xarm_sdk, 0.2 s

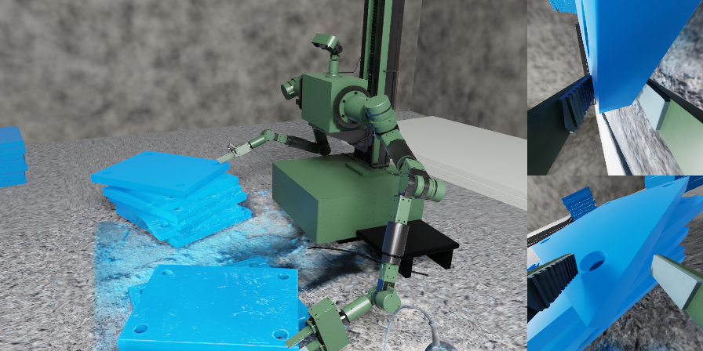R 397 -394 245, 93 1 -37, -11 -94 -31, 86. L 509 799 80, 93 5 -37, -37 -1 -93, 48. Camera 938 1742 965, -32 -88 -34, -94 34 0
right.set_servo_cartesian([397.4, -394.3, 244.7, -139.9, -61.3, -43.2])
right.set_gripper_position(850)
left.set_servo_cartesian([509.2, 799.1, 80.3, -111.5, 0.5, -87.0])
left.set_gripper_position(473)

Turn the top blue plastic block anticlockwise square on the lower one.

right.set_servo_cartesian([397.5, -394.5, 244.9, -139.8, -61.3, -43.3])
right.set_gripper_position(849)
left.set_servo_cartesian([501.4, 795.9, 84.1, -111.0, 0.1, -86.1])
left.set_gripper_position(37)
